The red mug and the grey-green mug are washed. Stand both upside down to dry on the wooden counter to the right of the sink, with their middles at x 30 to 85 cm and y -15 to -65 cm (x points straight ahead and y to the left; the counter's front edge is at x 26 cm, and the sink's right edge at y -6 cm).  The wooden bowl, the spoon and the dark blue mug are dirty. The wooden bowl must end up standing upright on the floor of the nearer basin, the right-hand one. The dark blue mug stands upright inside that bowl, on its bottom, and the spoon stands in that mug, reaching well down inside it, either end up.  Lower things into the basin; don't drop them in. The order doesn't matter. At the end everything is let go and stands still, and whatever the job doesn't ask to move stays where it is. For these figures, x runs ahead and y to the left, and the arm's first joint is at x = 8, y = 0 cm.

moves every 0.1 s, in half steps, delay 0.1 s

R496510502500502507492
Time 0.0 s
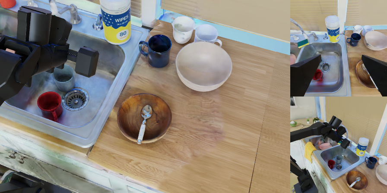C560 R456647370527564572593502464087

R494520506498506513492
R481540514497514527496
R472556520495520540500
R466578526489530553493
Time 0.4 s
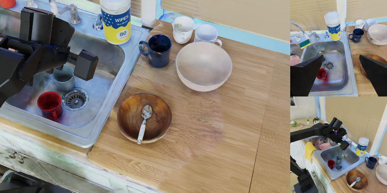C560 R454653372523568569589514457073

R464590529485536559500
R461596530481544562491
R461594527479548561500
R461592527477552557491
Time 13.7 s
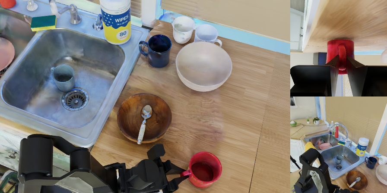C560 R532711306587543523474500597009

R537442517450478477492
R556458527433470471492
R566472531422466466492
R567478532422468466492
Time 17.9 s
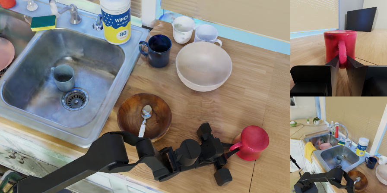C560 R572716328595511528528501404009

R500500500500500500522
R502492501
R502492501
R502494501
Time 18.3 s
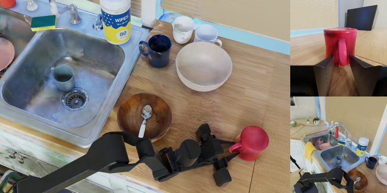C560 R572718328595512528528501404031

hold
hold
R489496495
R477488492
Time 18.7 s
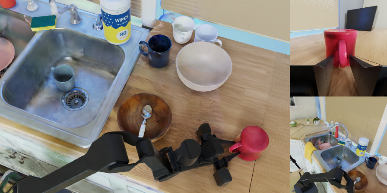C560 R572717328595512528528501404031

R453470488495498504500
R437456487492498509500
R426442514478490519500
R422440542466484530500
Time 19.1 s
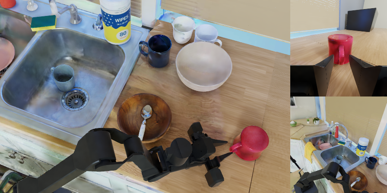C560 R562709327594517529530498405031

R413448563462476532505
R407458573463470531505
R401478578463466528500
R398484579464464526500
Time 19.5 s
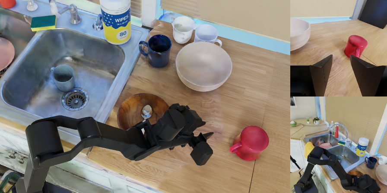C560 R545699339582544537548483414037

R394498579466462523500
R392504577467460521500
R389512575469458518500
R388516572469458515500
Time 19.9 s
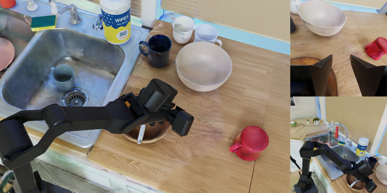C560 R524698355562565544573475436037

R386522571471456512505
R386524571472456510505
R386528569475454510505
R385532566475454510500
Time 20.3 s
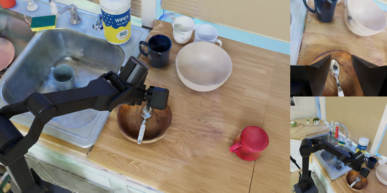C560 R501702369541579546590472467042

R383536565474452507500
R383536562476452504500
R381540561477452502500
R382540559477452502500
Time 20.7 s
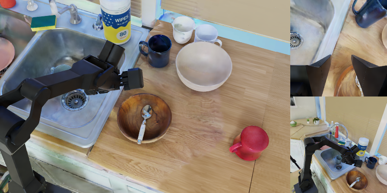C560 R478708382523588543596474503042

R382542556477450502500
R381544554478450500500
R382548552479452499500
R381548551482452498500
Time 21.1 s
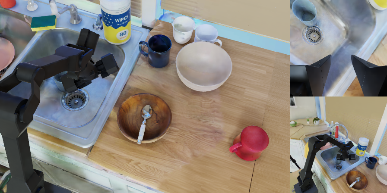C560 R455717393509594534589478539042

R382550549481452497500
R382550549481452497500
R385554544481454497500
R384558541479454496500
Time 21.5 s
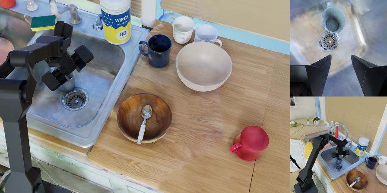C560 R431727402500597523571483569042

R403556532481460497500
R421552525481466497500
R455542514485478497500
R477532506489486498500
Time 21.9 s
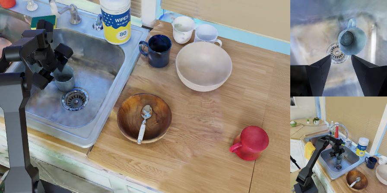C560 R414738408498599510550493586042

R493518503496494499500
R500508500
hold
hold
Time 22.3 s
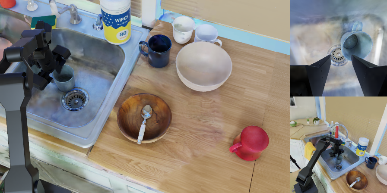C560 R412741409498600506546495589042

R495512504500500500490
R495526508499500502490
R492554512499500504493
R490572515501500506500
R492564512
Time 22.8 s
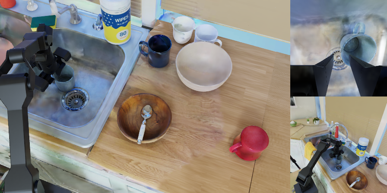C560 R411748411496600506546496589028

R495542508501500503505
R499518504502500501470
R499506502500500500473
R498502499500500500487
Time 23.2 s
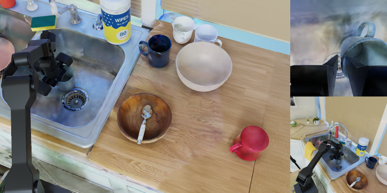C560 R410755412494600507546496589010

R500500500500500500494
R501502498500500500494
R501502498500500500494
hold
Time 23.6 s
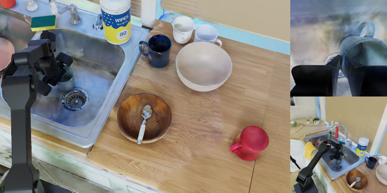C560 R410755412495600507546496589007

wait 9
R499486502
R499470502
R503446499499514502494
R509428497499528504494
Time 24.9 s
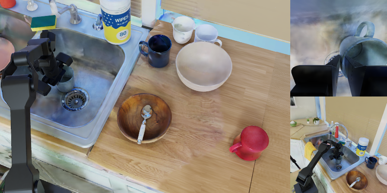C560 R410753411495600505547498588007

R527412484499548504494
R544404469495560504494
R552402457494564506494
R557404453494566506494
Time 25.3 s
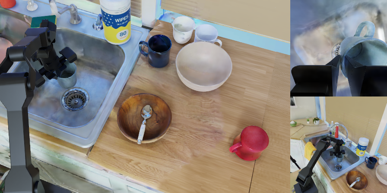C560 R416736407494600504574501568007

R559408450495566504494
R561412447495566504494
R566420443495566504494
R567424441495568504494
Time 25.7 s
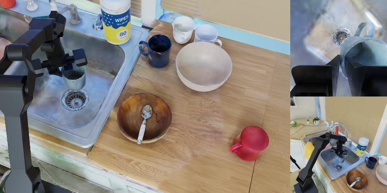C560 R428718396494600502596505528007

R567428441495568504494
R567430438496570502494
R568436437496570502494
R569440438494572501494
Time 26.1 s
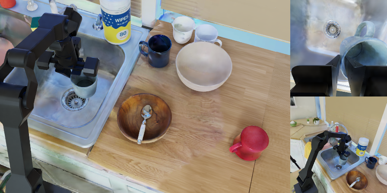C560 R441704384494600501598506480007

R570446436496574502494
R570448436496574502494
R572454435496576502494
R572454437496578502494
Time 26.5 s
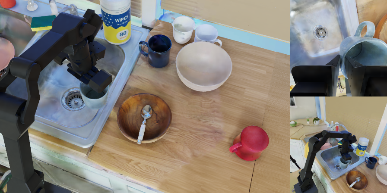C560 R455694372494600500575505434007

R570460436496578502494
R572464435497578501494
R572470435497580501494
R572472437499580502494
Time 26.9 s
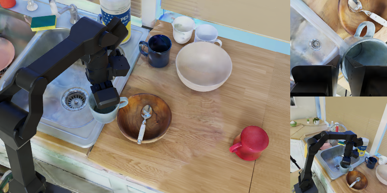C560 R469687359493600500530502405007

R572476437499582502494
R570478436497582501494
R570484436497582501494
R570488436497582501494
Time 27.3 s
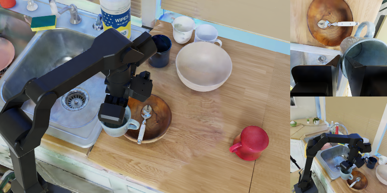C560 R483683346493600501474499403007

R572492437499584502494
R572494437500584500494
R572500437498582499494
R571504439497582501494
